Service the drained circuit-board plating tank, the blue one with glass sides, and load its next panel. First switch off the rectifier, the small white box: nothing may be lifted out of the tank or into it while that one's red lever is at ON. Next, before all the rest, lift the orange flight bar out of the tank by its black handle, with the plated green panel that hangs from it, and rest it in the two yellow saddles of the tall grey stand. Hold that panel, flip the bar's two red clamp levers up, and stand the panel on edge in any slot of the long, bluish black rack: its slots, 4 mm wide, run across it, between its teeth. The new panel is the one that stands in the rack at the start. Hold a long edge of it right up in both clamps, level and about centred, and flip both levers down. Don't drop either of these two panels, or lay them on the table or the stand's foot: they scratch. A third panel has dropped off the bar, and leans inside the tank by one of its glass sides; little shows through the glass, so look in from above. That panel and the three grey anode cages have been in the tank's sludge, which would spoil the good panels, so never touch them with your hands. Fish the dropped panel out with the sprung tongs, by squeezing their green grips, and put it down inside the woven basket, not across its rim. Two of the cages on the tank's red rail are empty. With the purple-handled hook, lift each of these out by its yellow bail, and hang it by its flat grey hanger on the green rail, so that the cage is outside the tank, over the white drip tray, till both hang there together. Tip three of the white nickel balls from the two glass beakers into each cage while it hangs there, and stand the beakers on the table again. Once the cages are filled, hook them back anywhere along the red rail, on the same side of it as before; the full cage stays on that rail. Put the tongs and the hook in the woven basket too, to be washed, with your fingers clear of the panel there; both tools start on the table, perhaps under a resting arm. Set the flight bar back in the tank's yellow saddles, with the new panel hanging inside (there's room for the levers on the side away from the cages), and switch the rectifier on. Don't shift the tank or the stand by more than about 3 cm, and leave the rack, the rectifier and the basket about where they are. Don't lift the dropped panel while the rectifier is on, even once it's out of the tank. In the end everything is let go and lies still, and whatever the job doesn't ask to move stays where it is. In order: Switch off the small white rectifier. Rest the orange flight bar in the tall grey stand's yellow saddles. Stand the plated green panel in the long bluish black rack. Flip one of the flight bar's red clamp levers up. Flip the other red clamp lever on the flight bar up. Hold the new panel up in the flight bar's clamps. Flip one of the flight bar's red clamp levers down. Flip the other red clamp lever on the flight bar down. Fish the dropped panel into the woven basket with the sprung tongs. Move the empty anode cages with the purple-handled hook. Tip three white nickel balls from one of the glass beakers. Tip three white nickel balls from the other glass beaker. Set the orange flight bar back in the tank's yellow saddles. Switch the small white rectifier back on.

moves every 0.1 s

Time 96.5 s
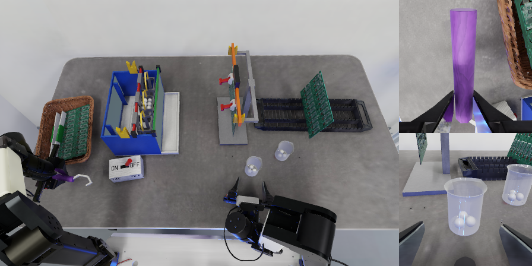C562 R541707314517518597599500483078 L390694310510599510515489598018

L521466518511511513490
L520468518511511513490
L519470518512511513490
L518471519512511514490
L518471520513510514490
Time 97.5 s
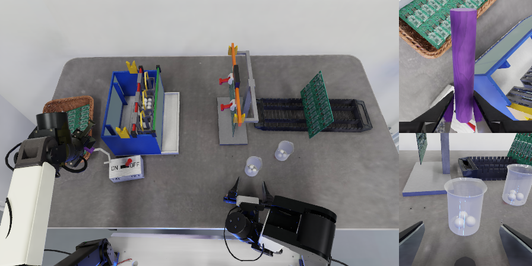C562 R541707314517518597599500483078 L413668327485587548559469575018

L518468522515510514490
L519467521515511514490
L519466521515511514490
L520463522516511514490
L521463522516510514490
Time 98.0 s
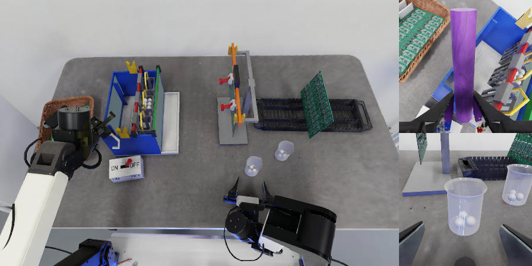C562 R541707314517518597599500483078 L426655336481569569579468553018

L522462522516510515490
L522461521516510515490
L522462521516510514490
L523463521516510514490
L524465521516510514490
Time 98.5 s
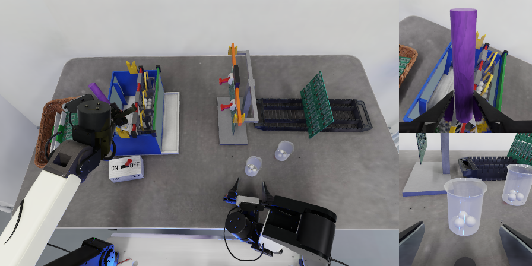C562 R541707314517518597599500483078 L438642345484549586592477531018

L524466521516510514490
L525471520516510514490
L526476520515510514490
L527485519515510514490
L525490518515510513490
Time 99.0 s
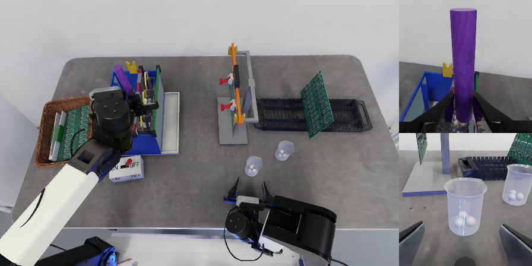C562 R541707314517518597599500483078 L450635354491530595599491512018

L516491512511506509490
L508497506508503504490
L503503502506502501490
L502507502504501501490
L502503502504501501490
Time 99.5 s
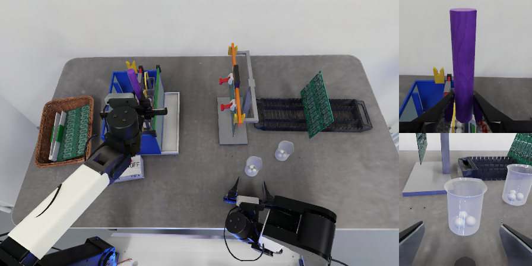C562 R541707314517518597599500483078 L455641357496522598600500505018

L501501502504500500490
L501500502504500500490
L501499501504500500490
L501499501503501500490
L501499501503500500490
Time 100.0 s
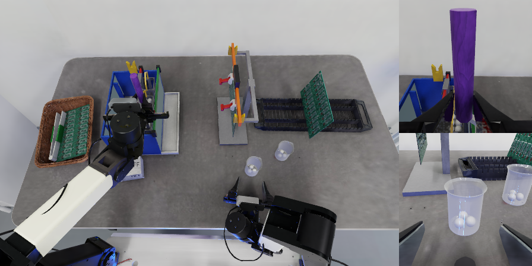C562 R541707314517518597599500483078 L456645357496520598600500504018

L501499501503500500490
L500496501
L500493501
L500492501
L499492501
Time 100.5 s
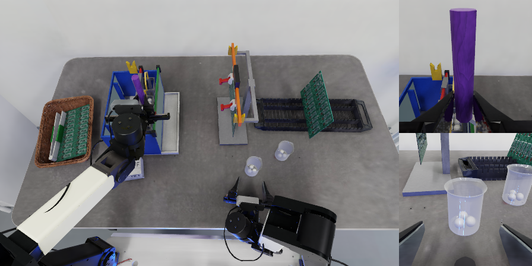C562 R541707314517518597599500483078 L456646357496520598600500504018

L499492500
L499492500
L499493501
L500495501
L500497500
hold
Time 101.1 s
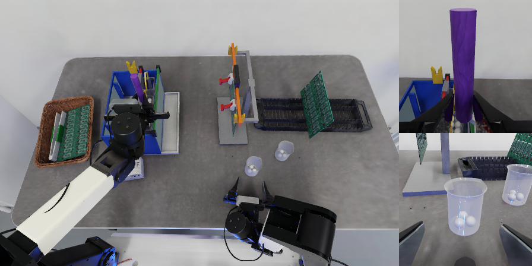C562 R541707314517518597599500483078 L456644358496518598600500504018

hold
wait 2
L500509500
L499519500500501500490
L499524500
L500522500
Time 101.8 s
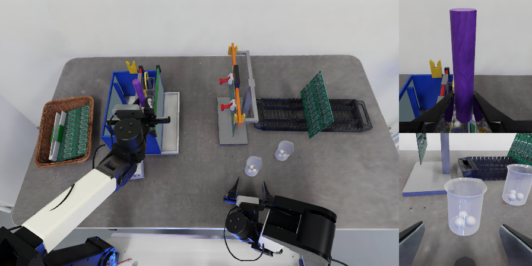C562 R541707314517518597599500483078 L456650357497518598600500503018

L500516500
L499513500
L494507500
L489503499
L487501499
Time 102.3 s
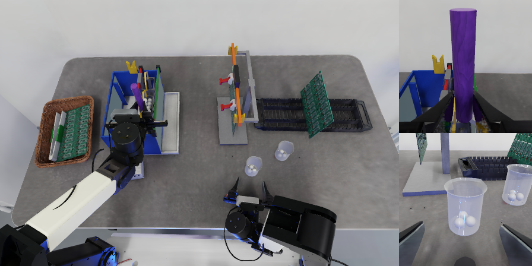C562 R541707314517518597599500483078 L454654357496517598600500504018

L488502499
L493496499
L499489499
L501479500
L501473500
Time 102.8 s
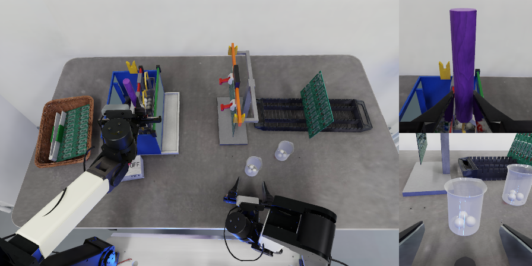C562 R541707314517518597599500483078 L450647357496517598600500504018

L501464500
L501456499
L501453499
L501455499
L501457499
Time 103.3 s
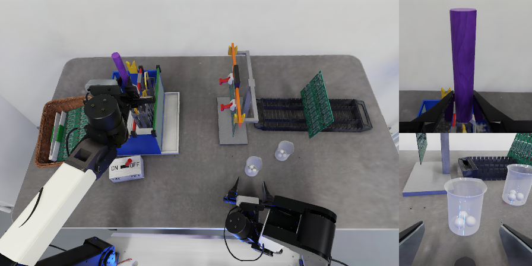C562 R541707314517518597599500483078 L450624358497516599600500504018

L501457499
L500476499
L500495499
L500505500
L500502500
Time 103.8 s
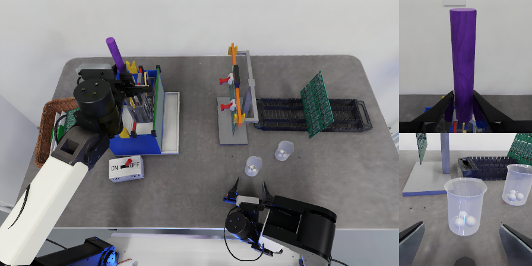C562 R541707314517518597599500483078 L450616357497518598600501503018

hold
hold
hold
L512499499
L524500498
L529501497
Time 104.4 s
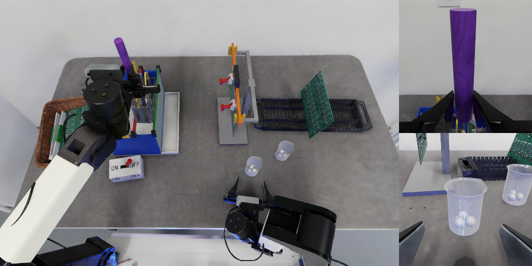C562 R541707314517518597599500483078 L455615357498518598600501502018

L528501497
L527500497
L526502497
L518516498
L511529499
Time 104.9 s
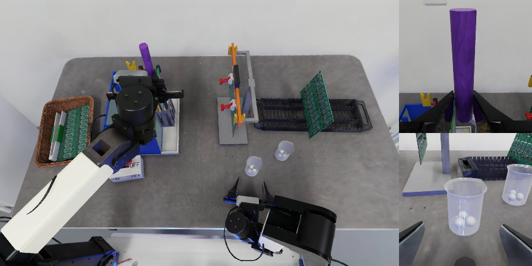C562 R541707314517518597599500483078 L469619355498518598600501502018

L505524500
L502523501
L499528501
L499535501
L494533500
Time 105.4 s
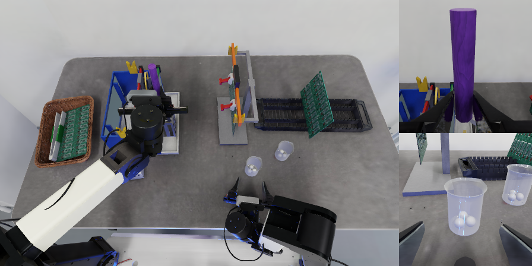C562 R541707314517518597599500483078 L469635355497519598600502503018

L488528500
L490525500
L495523500
L499522500
L501522501
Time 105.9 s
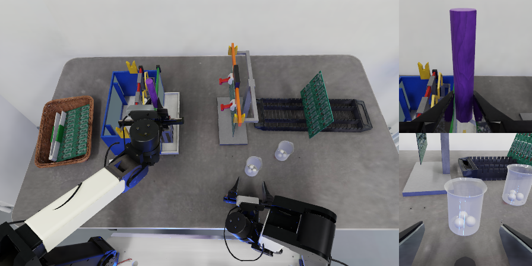C562 R541707314517518597599500483078 L466647354497518598600500503018

L501520501
L501517500
L501514500
L501516500
L508512501
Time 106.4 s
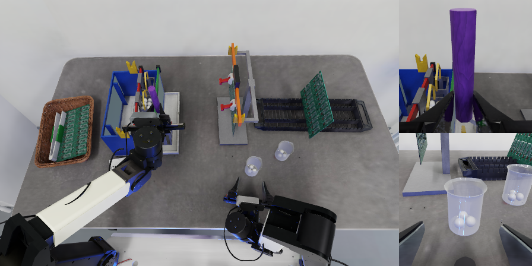C562 R541707314517518597599500483078 L467654355497517598600499503018

L515506501
L518502501
L517500501
L510491501
L505481500
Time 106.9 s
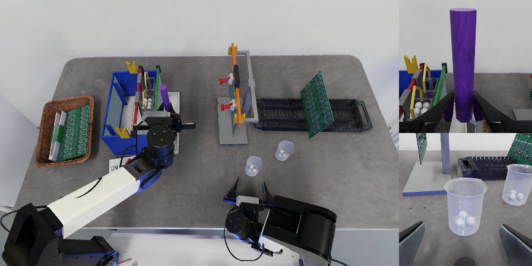C562 R541707314517518597599500483078 L474651355497517599600500503018

L498467501
L496461501
L491476514
L488495528497501502490
L489506529496501503490
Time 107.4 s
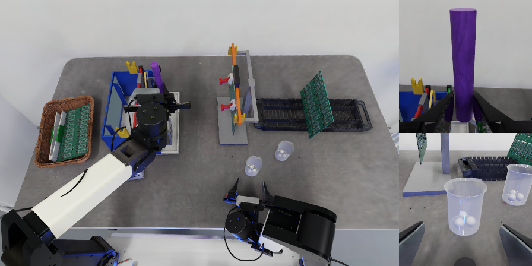C562 R541707314517518597599500483078 L470637362496516599600499504018

L492507529497502503490
L490503532
L489504533
L489503533
L490502535
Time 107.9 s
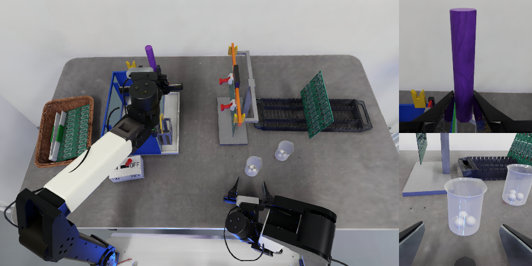C562 R541707314517518597599500483078 L465638378496517598600500504018

L490504534
L489505534
L490504532
L492505528
L494507521
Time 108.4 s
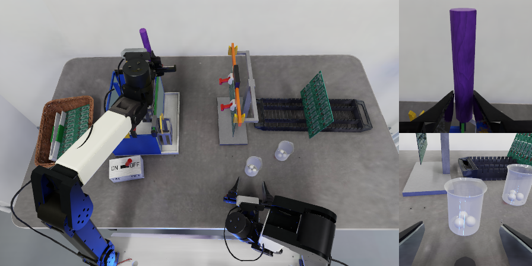C562 R541707314517518597599500483078 L459638393496517599600499504018

L494510515
L493511512
L494511510
L494509509
L496508507
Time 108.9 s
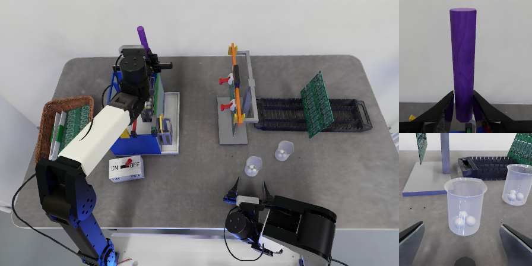C562 R541707314517518597599500483078 L456640397496518598600500504018

L497507507
L496507507
L496508507
L497507506
L499506504
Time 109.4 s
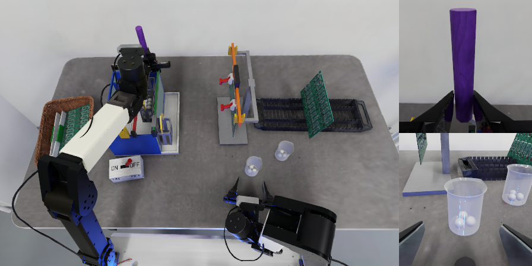C562 R541707314517518597599500483078 L454642400497518598600500504018

L501505502
L501504501
L501505501
L501505501
L500505501
L500504501
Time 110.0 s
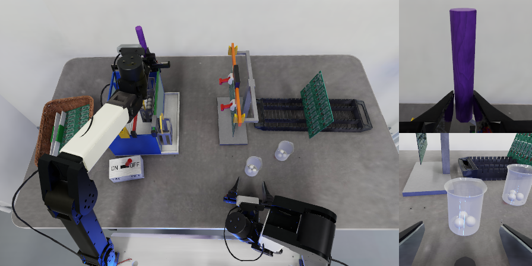C562 R541707314517518597599500483078 L454642400497518598600500503018

L500502500
hold
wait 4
L500510500
L500521501
L500524501
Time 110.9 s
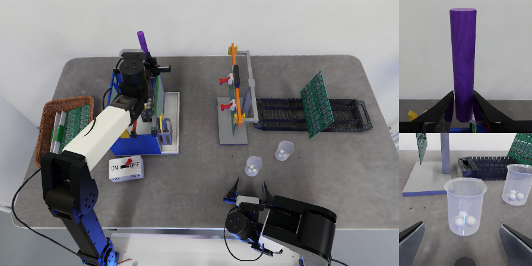C562 R541707314517518597599500483078 L454647400497519598600501503018

L500521501
L500514501
L500510501
L495504501
L489500500
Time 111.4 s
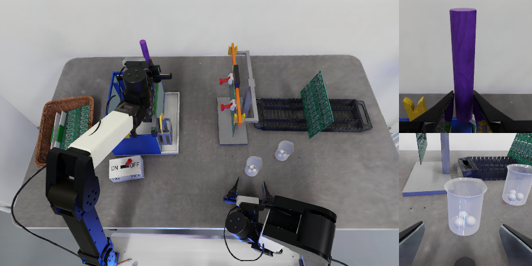C562 R541707314517518597599500483078 L454655400498519598600501502018

L485498500
L486497499
L493489499
L498482500
L502472500
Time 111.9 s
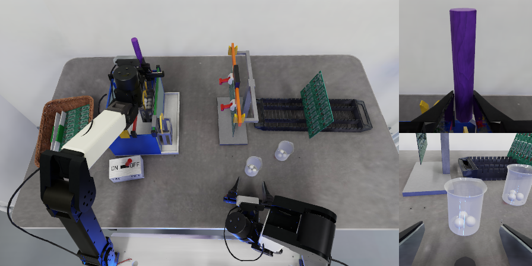C562 R541707314517518597599500483078 L448652400497519598600501503018

L502466500
L501458499
L501450499
L501446498
L501447498
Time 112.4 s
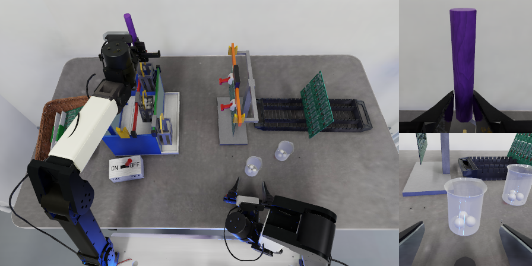C562 R541707314517518597599500483078 L448630401497518598600501503018

L501450498
L501452499
L502475499
L502495499
L501504500
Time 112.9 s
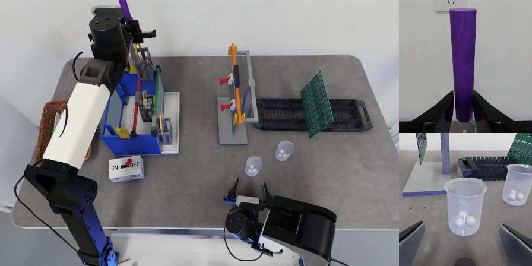C562 R541707314517518597599500483078 L449616401497519598600501503018

hold
L500495500
L501495500
L500496500
hold
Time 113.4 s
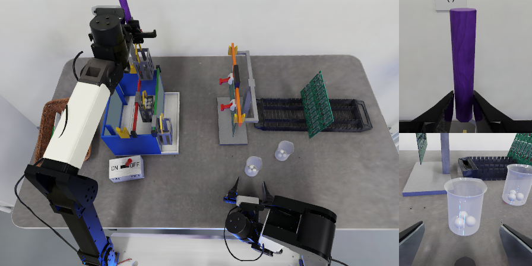C562 R541707314517518597599500483078 L449615401497519598600501502018

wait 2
L511498495
L522498491
L529498487
L526498486
L520499483
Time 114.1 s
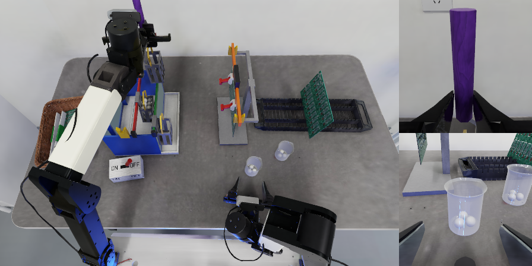C562 R541707314517518597599500483078 L459615396498519598600501502018

L517499480
L513499476
L510499473
L508499472
L508499471
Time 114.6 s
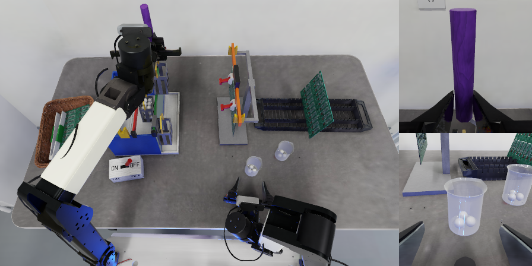C562 R541707314517518597599500483078 L466615383498519598600501502018

L508500471
L508501472
L505515479
L502529486
L500523494
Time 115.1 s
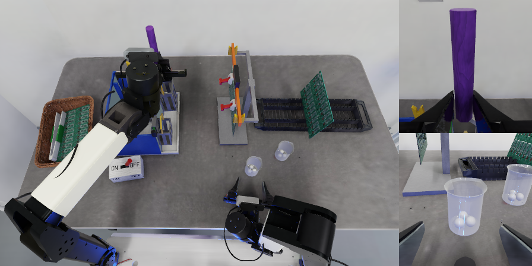C562 R541707314517518597599500483078 L469622373498519598600502502018

L499521498
L498525499
L499533500
L493532500
L487528499
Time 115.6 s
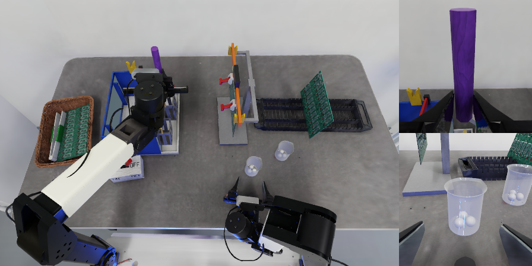C562 R541707314517518597599500483078 L468638372497520598600502502018

L488524499
L494521499
L498520500
L500521500
L500518500
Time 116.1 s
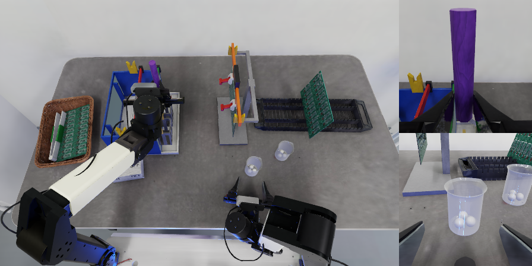C562 R541707314517518597599500483078 L466649372497519598600500503018

L500515500
L500513500
L500516500
L507512500
L514505500
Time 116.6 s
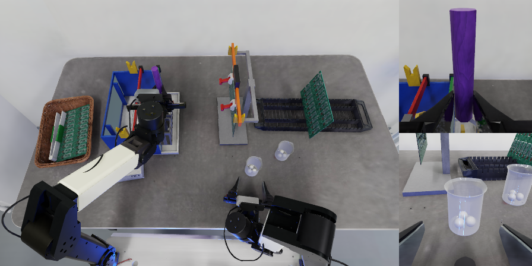C562 R541707314517518597599500483078 L467654372497518598600500503018

L518501500
L518500500
L511490500
L504480500
L495464498
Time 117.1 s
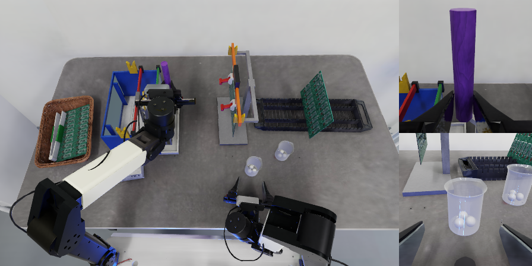C562 R541707314517518597599500483078 L473647373498517599600500502018

L491456496
L481468489
L472486484497501501490
L470497482496501502490
L471501480497501502490
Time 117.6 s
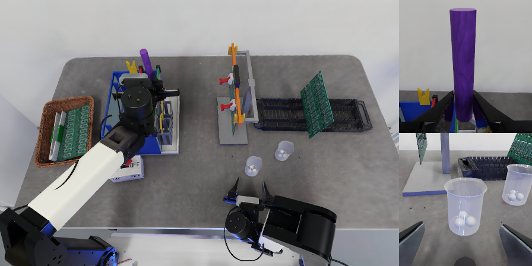C562 R541707314517518597599500483078 L462633367497516599600499503018

L470502479498501502490
L470503478498502502490
L482503486498502501490
L483504486498501501490
L477505481498501502490
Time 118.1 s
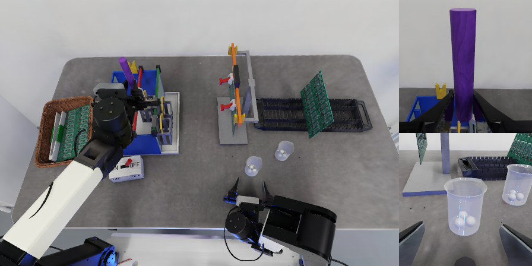C562 R541707314517518597599500483078 L450632359498516599600499502018

L471504479498501502490
L482502485
L487505488498502501490
L487507488497501502490
L486505488498501502490
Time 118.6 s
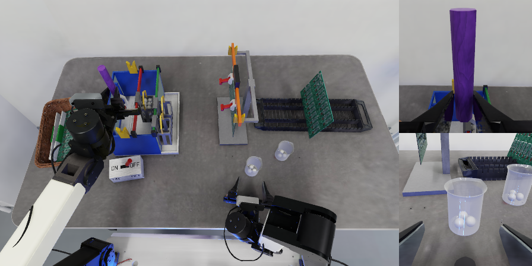C562 R541707314517518597599500483078 L440631352497516599600499503018

L489504490
L492505492
L494505493
L494505494
L494505494
